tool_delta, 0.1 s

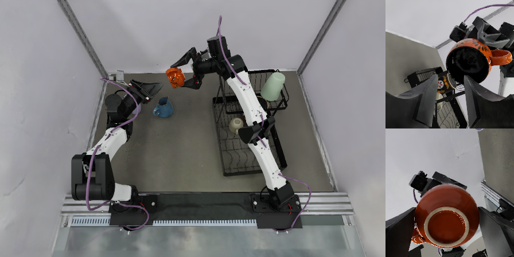R -78 639 591, -90 39 19, 31 89 -34, 81. L -161 659 560, 59 -15 80, 34 -85 -41, 36. Camera 962, -3 88 48, 100 3 0

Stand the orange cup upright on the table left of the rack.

R473490503502495494460 L492505503499497498501
